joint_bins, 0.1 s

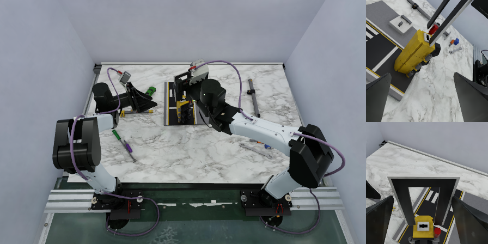R joints 46 93 66 24 18 0, 396 29 270, 88 46 -6, 46 -89 0, 78. L joints 4 98 45 50 72 -32, 373 166 179, 39 -92 -3, -75 -34 57, 85. Camera -108 40 840, 49 -1 -87, -1 -100 0

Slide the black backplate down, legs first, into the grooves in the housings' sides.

128 128 128 128 128 127 111 128 128 128 128 128 128 255
